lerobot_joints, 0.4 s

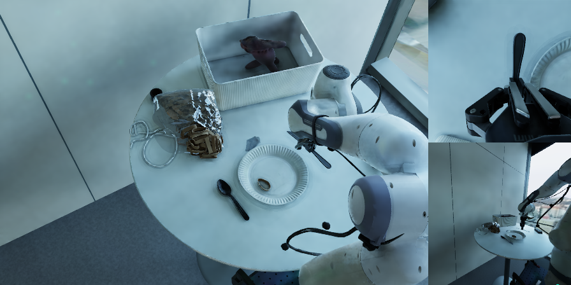R joints -14 -14 -17 -143 -6 130 -33, 376 -228 50, 0 2 -100, -10 99 2, 13. Camera -97 450 1206, 47 -31 -83, -55 -84 0
{"j1.pos": -14.2, "j2.pos": -14.2, "j3.pos": -17.1, "j4.pos": -143.4, "j5.pos": -5.8, "j6.pos": 130.0, "j7.pos": -33.3, "grip.pos": 15}

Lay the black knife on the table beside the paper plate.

{"j1.pos": -15.2, "j2.pos": -12.1, "j3.pos": -16.9, "j4.pos": -144.8, "j5.pos": -6.8, "j6.pos": 134.2, "j7.pos": -28.3, "grip.pos": 0}
